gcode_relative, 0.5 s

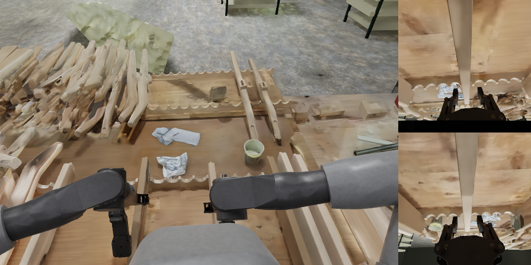R 387 -51 135, 49 1 -87, -2 100 0, 41. L 421 186 133, 48 1 -88, -2 100 0, 42. Camera -45 20 790, 76 -3 -65, -4 -100 0

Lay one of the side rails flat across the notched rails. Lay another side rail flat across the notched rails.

T1 G91 G1 X0.4 Y1.3 Z-31.0 A0.0 B0.2 C-0.1 S30.0
T2 G91 G1 X0.5 Y-2.1 Z-30.7 A-0.4 B0.0 C-0.4 S29.1
